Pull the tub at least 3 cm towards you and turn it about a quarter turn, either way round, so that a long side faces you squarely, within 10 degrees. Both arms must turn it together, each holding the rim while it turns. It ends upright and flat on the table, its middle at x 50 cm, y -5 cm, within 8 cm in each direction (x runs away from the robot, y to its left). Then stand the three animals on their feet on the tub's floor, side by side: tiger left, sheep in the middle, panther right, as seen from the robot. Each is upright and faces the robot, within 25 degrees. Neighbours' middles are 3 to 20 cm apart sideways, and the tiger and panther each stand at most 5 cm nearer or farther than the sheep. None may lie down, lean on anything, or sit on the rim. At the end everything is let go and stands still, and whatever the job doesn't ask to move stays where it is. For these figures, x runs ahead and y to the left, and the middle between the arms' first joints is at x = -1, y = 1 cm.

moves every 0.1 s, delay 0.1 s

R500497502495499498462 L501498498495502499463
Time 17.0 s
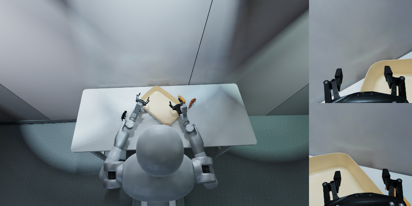C560 R538784421464497593593493536072e586790284 L479776428540491591590523463071e422789295

R500494504491498496462 L503496496490503497463
R502481510489497494474 L505487492487505496475
R503477514486496493492 L508484489485506496493
R503472517486495492500 L508480488485507496500
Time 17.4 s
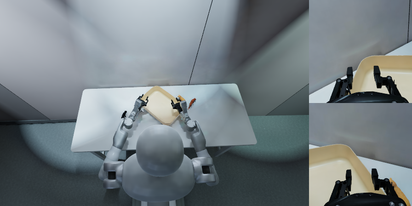C560 R538783423461515591591493540035e589788289 L482775426545505589589511455036e421789295

R503473518486495492500 L509480487485508495500
R503477518487495492500 L508481487485509496500
R502481518487495492500 L508482488485509497500
R502489517486495492500 L507484489486510498500
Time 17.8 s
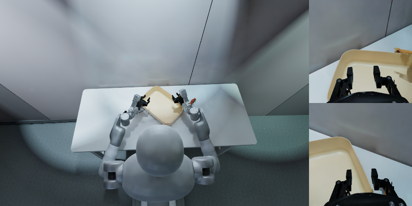C560 R539776429458540581587492549034e594781308 L486769420557523579582493443035e419786301

R502492516486494492500 L507486489487511498500
R502501515486494491500 L505491490486511499500
R503505515486494491500 L505493491486511500500
R502513514485494490500e508456535 L505496492487512502500
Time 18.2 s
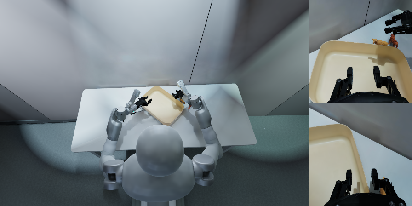C560 R538777435457564563580494560034e597766327 L490765414571538559570475433035e416779311

R503517514486494490500 L504499492488513504500e478467528
R503522513486494490500 L503503493488513507500e474461528
R503526512486494490500 L501507494489512509500
R500525511486493489500 L503509493490512510500
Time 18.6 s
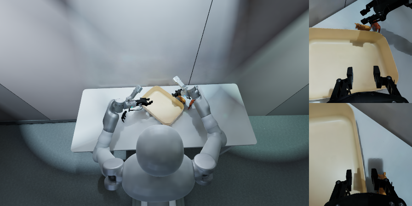C560 R539786438461580546574497567034e596751338 L493766410577550539559467426035e410768321

R501523510486494489500 L502511493491512512500e484451526
R502514508489495491500 L500514495492511514500
R503508505491496492500 L499516496493510515500
R502503504496498495500 L499520495493510516500
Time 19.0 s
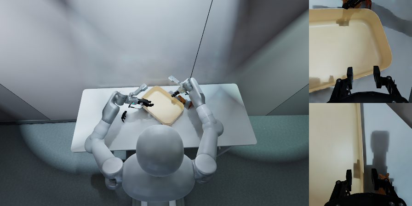C560 R539795441470591527568500574034e586738348 L495772406573566518551465421035e406751331

R500499503 L498521496494509517500
L500523496494508518500
L500524496494507518500
Re501494501 L499524496495506517500
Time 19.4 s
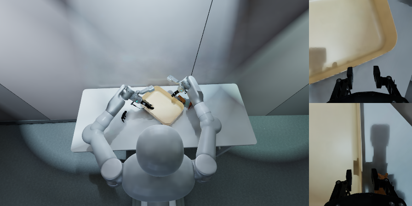C560 R539795441472593525567500575034e582735350 L495781403557582501548468419035e411735339

Re501494501 L499521497496505515500
R503499501 L499517498497504512500
L499508500499501506500
L499507500498501506500
